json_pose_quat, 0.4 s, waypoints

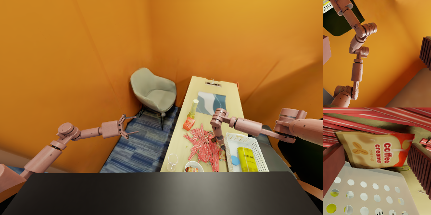R 402 -455 19, 3 -46 -89, 100 9 -1, 61. L 408 140 284, 22 -98 0, 80 18 57, 81. Base. Camera 60 0 795, 69 0 -73, -1 -100 0
{"right": {"position": [0.402, -0.455, 0.019], "rotation": [0.172, 0.655, 0.718, -0.163], "gripper": 0.061}, "left": {"position": [0.408, 0.140, 0.284], "rotation": [0.659, 0.586, 0.395, -0.258], "gripper": 0.081}, "base": [0.000, 0.000, 0.000]}

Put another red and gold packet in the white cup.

{"right": {"position": [0.402, -0.450, 0.031], "rotation": [0.173, 0.651, 0.722, -0.158], "gripper": 0.056}, "left": {"position": [0.409, 0.141, 0.285], "rotation": [0.659, 0.585, 0.395, -0.259]}, "base": [0.000, 0.000, 0.001]}
